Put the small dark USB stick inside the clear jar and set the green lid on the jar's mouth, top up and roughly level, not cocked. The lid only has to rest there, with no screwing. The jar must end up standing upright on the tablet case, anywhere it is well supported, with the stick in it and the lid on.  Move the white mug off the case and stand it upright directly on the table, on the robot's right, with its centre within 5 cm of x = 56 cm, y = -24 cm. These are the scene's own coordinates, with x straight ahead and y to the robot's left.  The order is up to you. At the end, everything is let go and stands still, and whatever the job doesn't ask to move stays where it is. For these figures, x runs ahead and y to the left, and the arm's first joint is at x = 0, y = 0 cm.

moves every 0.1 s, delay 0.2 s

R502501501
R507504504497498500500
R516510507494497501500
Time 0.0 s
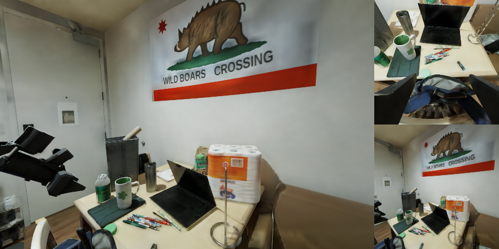C506 R409568378552564557574500432086

R524515511492495501500
R532521513490493502500
R539529513489492503500
R545534511489491503500
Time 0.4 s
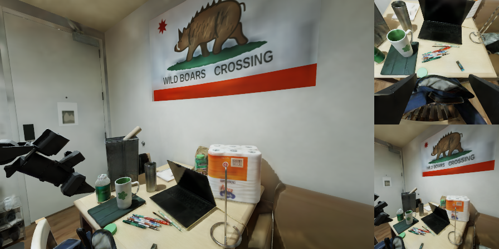C506 R416573381548570553577496436086

R547541509489490504500
R550547505490489505500
R551553500492489506500
R549556496493489506500
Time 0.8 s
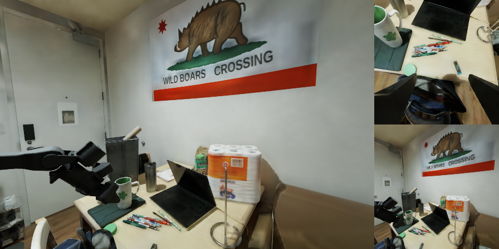C506 R436591385535581547586492450086

R545558492495489506500
R540557489496490506500
R534555487498491505500
R528549486499492504500
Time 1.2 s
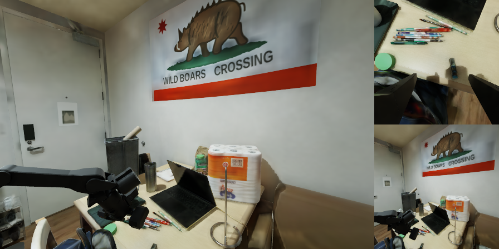C506 R454616381520587545593497464086

R521541486500494504500
R514530490500495503500
R508517494500497501500
R503506498
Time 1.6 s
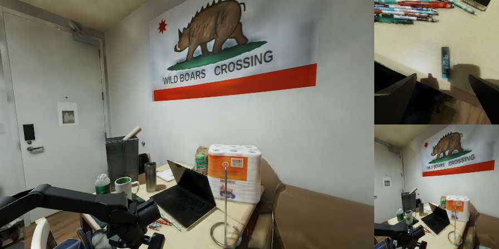C506 R462632375512588546596502471086

hold
hold
hold
hold
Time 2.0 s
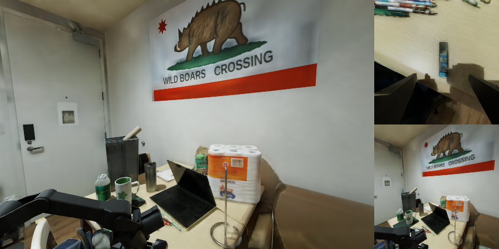C506 R463635375510588547596503473086

hold
R501501501500500500488
R502503503500500500488
R504505505500500500477
R504505505500500500485
R504506505500500500480
R503508504
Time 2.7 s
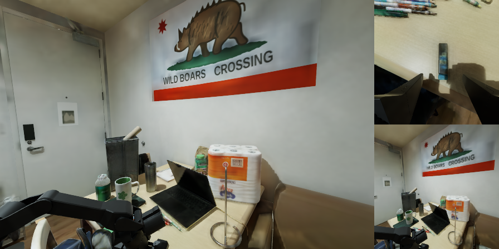C506 R464636376510588547596503473055

R502510502500500500492
R500512501
R500508501500500500460
R501503500500500499460
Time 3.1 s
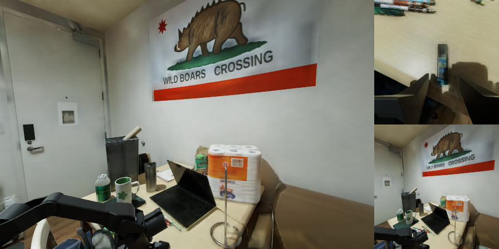C506 R465640377510588547596504473043

R500501500500500499472
R500500500500500500486
R500500500500500500486
R501500500500500500486
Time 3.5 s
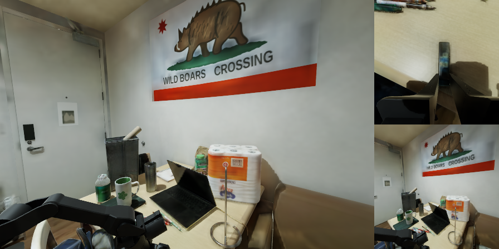C506 R465641377510588547596503473014

R500488500
R499475502500499499490
R491460509501495497490
R484452516501491494490
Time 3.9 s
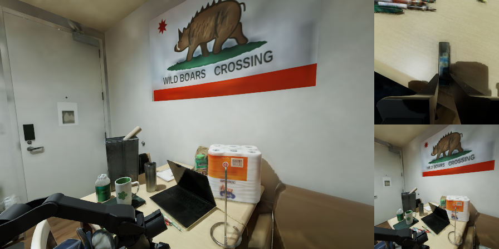C506 R465639377510588547596503473014

R474456526502487491490
R469462531502485488490
R467468532502484487490
R468467532502484487490
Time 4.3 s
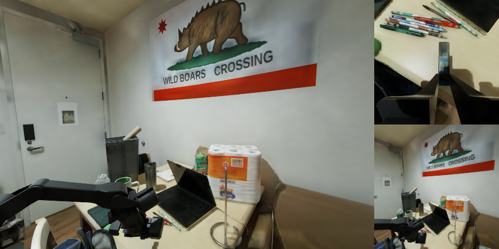C506 R456620387512585551599492489014

R467468532502484487490
R467469532501485487490
R467469533501485487490
R467468531501485486490
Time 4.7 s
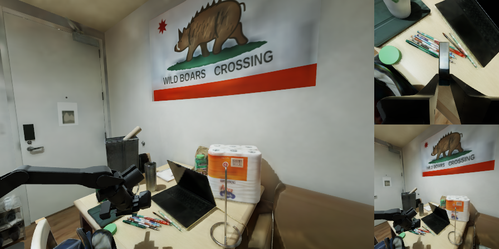C506 R444607400516581556596474511014

R467468531501485486490
R468468532501485485490
R469468532501486485490
R469469531500487486490
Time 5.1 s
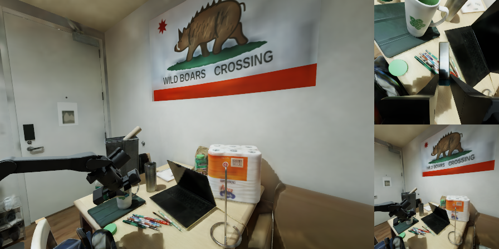C506 R432596412518578560587458527014

R476476524500490489490
R481482517500492491490
R491492508495481482490
R497497503491469471490
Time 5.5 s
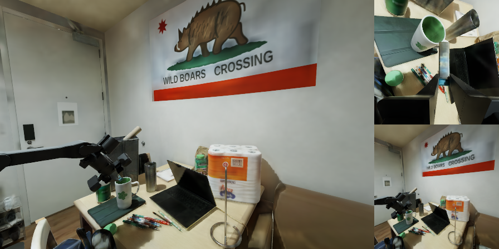C506 R421584424521574564571443542014

R500499500488461463490
R500501500487459462490
R500500500486458461490
R500500500487458460490
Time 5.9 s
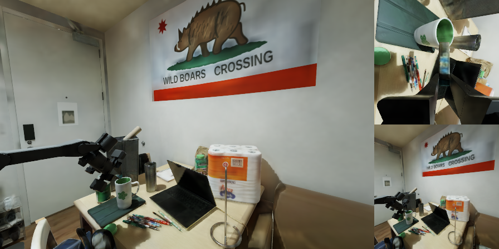C506 R420583425522573564512433573014

R499500500492475476490
R499500500497492492490
hold
hold
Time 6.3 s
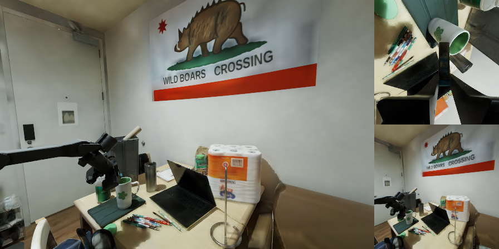C506 R421583425522573564461446575014

hold
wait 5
R497500506500498498490
R488500523500491491490
R473501545499483482490
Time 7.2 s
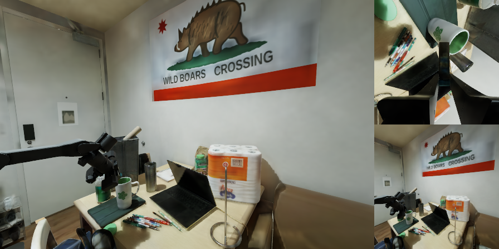C506 R421583425522573564462446575014

R458500562499477475490
R445500571501474470490
R432500572502473469490
R426500565502475469490
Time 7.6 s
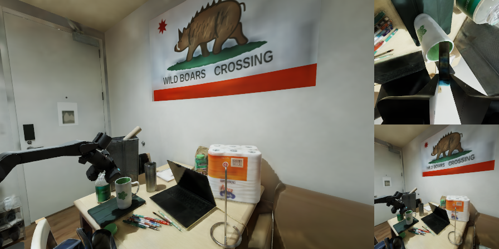C506 R408584444523568570432461561014

R427499554503478473490
R439499539503484479490
R462500522502491487490
R485500508501496495490
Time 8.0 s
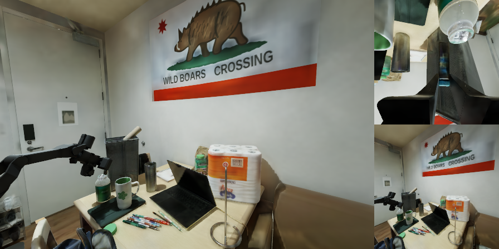C506 R376584471521555581404496528014

R499499502
R502501500
hold
hold
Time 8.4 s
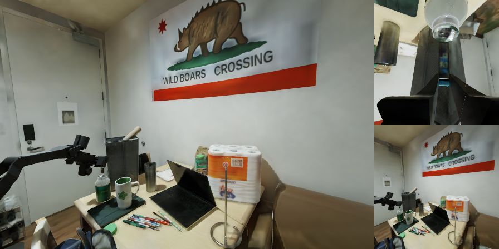C506 R373584473521553582403500525014

hold
hold
R501510502
R499537505
R499556504
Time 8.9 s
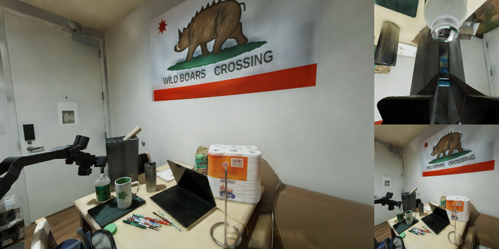C506 R373585473521553582403500525014

R500553500
R499525499
R499504500
R500498500
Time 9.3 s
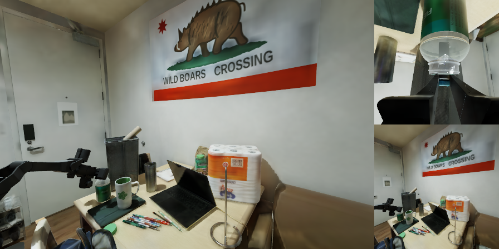C506 R373603474521554581403500525014

hold
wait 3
R500500500500500500514
R500499500500500500510
R500500500500500500509
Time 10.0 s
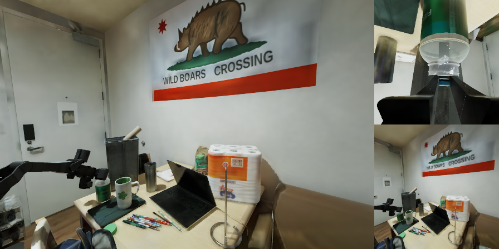C506 R373602474521554582403500525014

R500499500500500499495
R499489497502500500500
R500479494504500500500
R503475489503503506506
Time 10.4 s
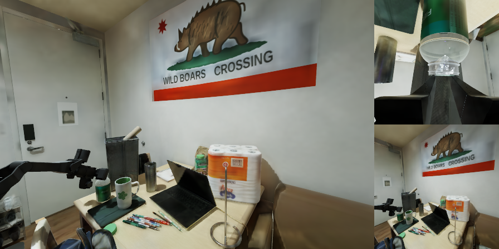C506 R373601473521553582403500525022

R506476486501505512506
R508480485499506516508
R509484485498507517500
R509486486498507516508
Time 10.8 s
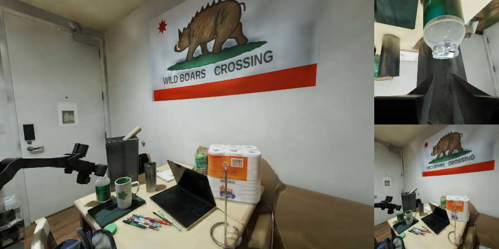C506 R374592469520553583405489529029

R508487487497507515500
R507489490498506512505
R505492492499505509500
R502497496502514521500
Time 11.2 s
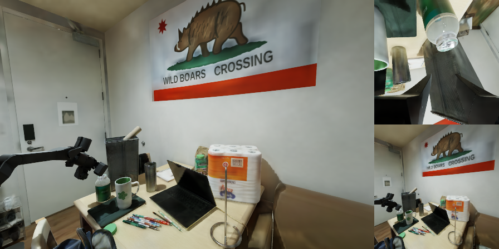C506 R378586463516560579414469541038

R500498499506524535500
R499500500509532545500
R500502500509533547500
R500501500509533547500
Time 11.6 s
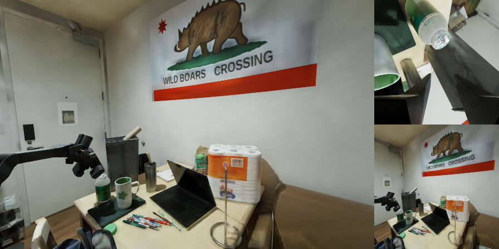C506 R379585462516561578441442557038

R500499500509534547500
R500500500509534547500
R500499500509534548500
R500501500509534548500
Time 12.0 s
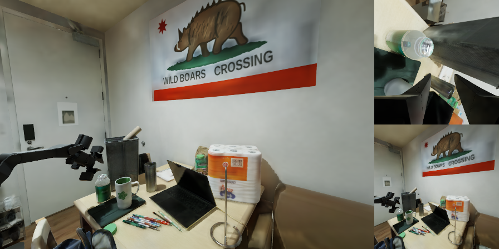C506 R378585462516560578528421555038

R500499500509534547500
R500500500505520528500
R500501500502506509500
hold
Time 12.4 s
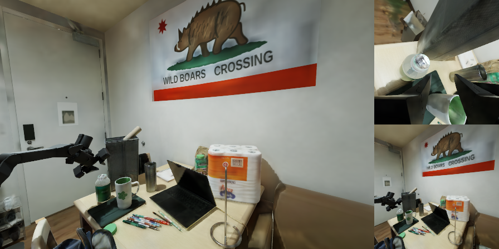C506 R378585462516561578582448524038

hold
hold
hold
hold
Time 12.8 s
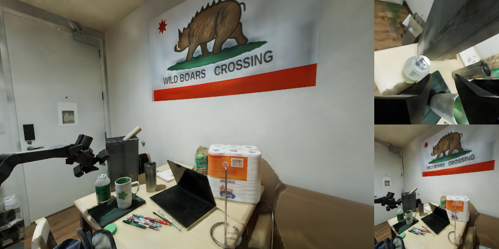C506 R378585462516561578583450522038

R502500500500502502500
R508503499500506505500
R517507497500511510500
R524510496500515514500
R530512494500519517500
R532512493501521518500
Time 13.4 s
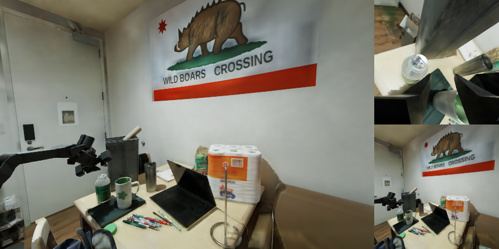C506 R382586462518562576590458513038

R533514492501523519500
R532515491501523519500
R529513490502521517500
R526511490502519515500
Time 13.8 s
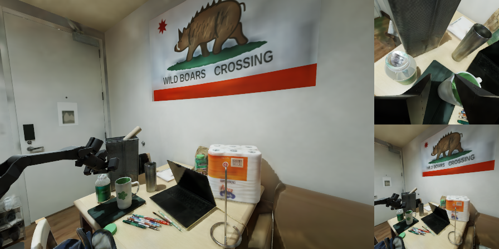C506 R397592458525568569597485479038

R520510492501515511500
R512506496501509507500
R504503499501503503500
hold
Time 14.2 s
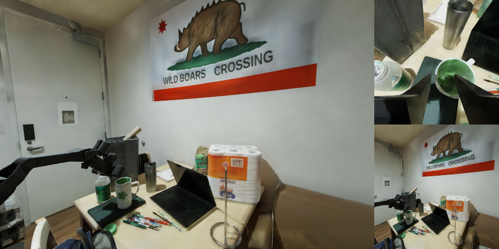C506 R405596454530570564591500458038

hold
hold
hold
hold
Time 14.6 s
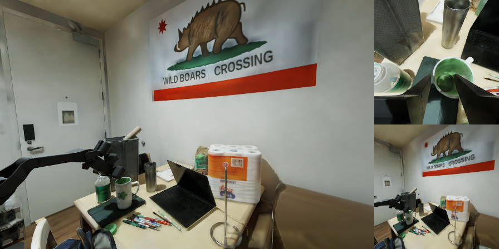C506 R405596454529570565591501458038

hold
R499504504
R499508509
R497510512
R499507508
R500508507
R501510508
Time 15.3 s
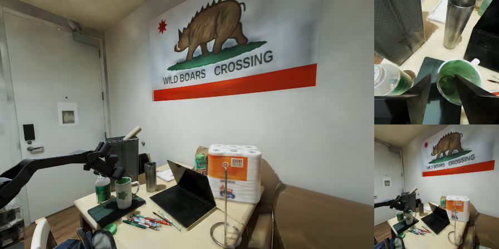C506 R404599458529571565591500459038

R500511507
R501511506
R501513506
R501508504
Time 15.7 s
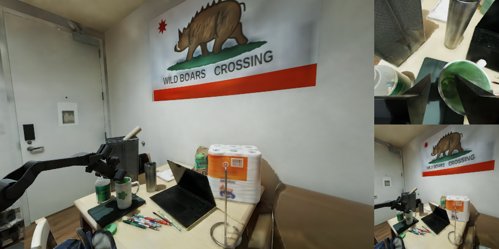C506 R405603460529570565591500459038

R501504501500500500461
R499500500500500500461
R499500500500500500476
R500500500500500500490
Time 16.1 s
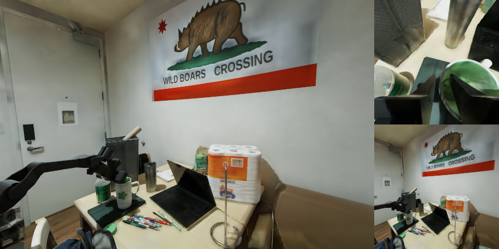C506 R405605461529570565591500459010

R500500501500500500490
R500500500500500500490
R498492497
R498485494
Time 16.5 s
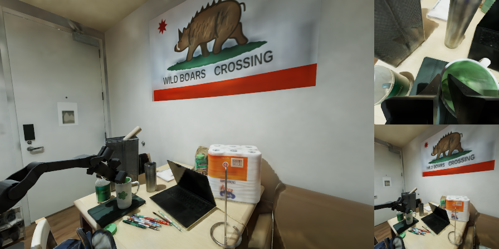C506 R405605461529570565591500459010

R502475488
R506467484501502499491
R506470485
R505475488501502499491
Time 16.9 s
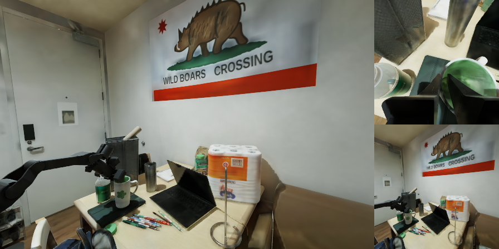C506 R405599457529572563591501458009

R503486495
R501493498
R500496500
R501497500
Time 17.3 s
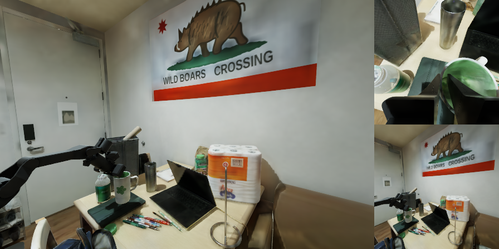C506 R407593454530571563590500456009

R501494500
R500496500
R500497500
R500498500
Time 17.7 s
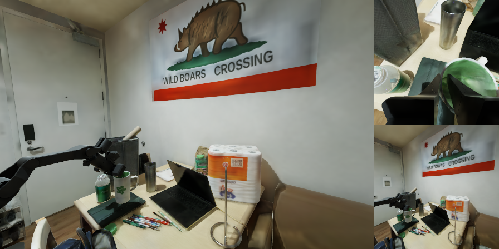C506 R407593454530571563590500456009

hold
hold
hold
R511501496500502500491
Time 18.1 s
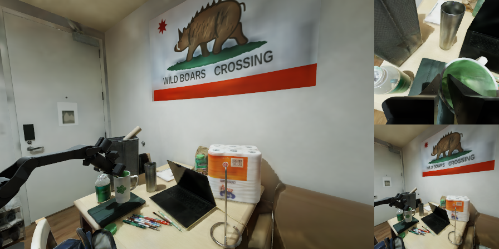C506 R407593454531571563590500456009

R540504483500508500491
R576508463500516500491
R605513440499523500491
R617514419499527499491
R615516403498529500491
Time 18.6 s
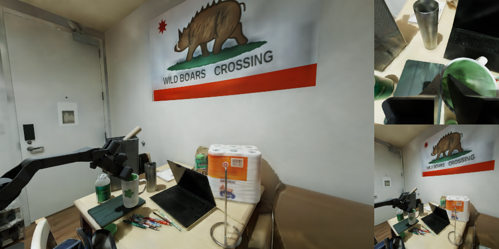C506 R433596440542571556580500440009

R602515396499528500491
R583513398499525500491
R559511415499519500491
R533507447499512500491
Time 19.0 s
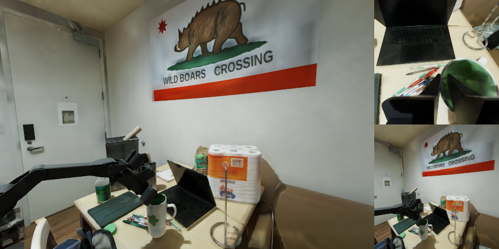C506 R471601404559572537554499416009

R512502480500504500491
hold
R499500502
hold
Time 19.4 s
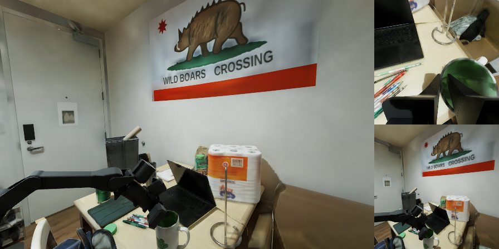C506 R483603386564572528542499409009

hold
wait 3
R500503500
R500507500
R500510500
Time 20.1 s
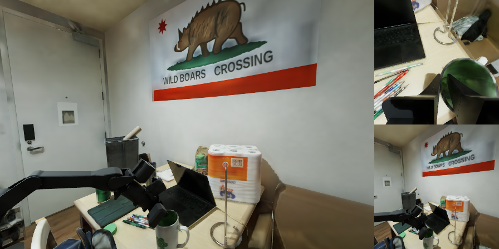C506 R483603386564572528542498409009

R500510500
R500510500
R500509501
R500506500500500500531
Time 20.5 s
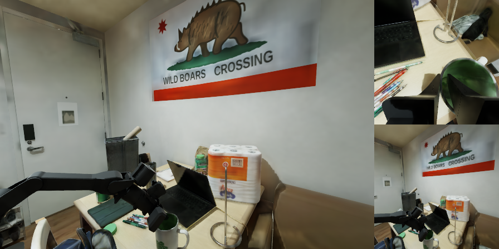C506 R483607385564572528542498409009

R500502500500500500531
R499501501500500500526
R499504500500500501505
R498496499
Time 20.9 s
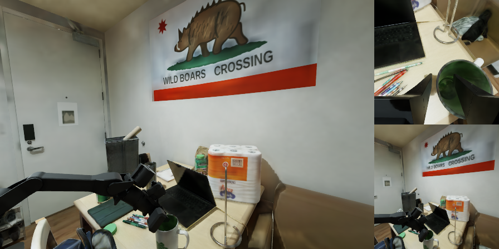C506 R483606386565571529542498409041

R497486498
R493478502500500500514
R490474504501500499514
R489481507502500499522
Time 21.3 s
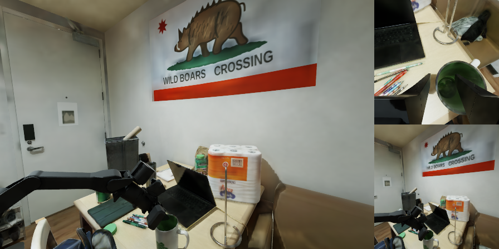C506 R482601385565571529542498409048

R490486507502500499514
R493492506502500500515
R495496504501500500505
R497499501
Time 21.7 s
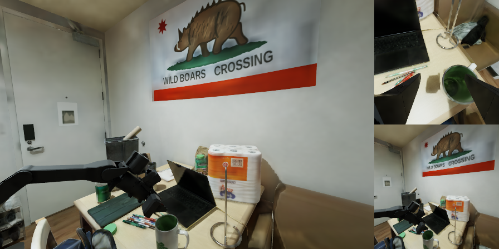C506 R479594388566569531542500409073

R498502501
R499503501
R500503500
R499503500
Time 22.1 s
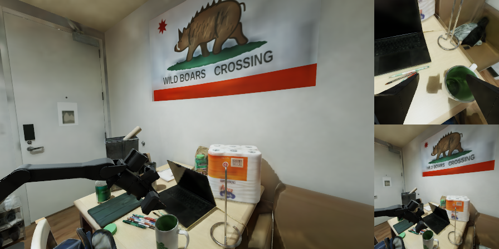C506 R478593389566568531542500409078

R499503500
R500502500
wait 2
R496501508500498500500
R483502530500493500500
R463502559501485499500
R442503583501479499500
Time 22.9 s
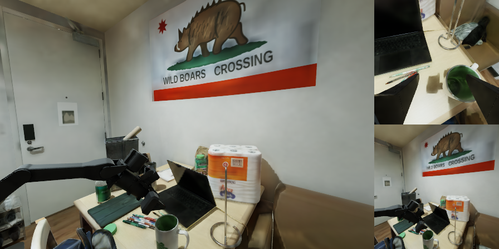C506 R477594391566568532544500410078

R421504596501474499500
R401504601502470498500
R384505598502468498500
R373505588502468498500
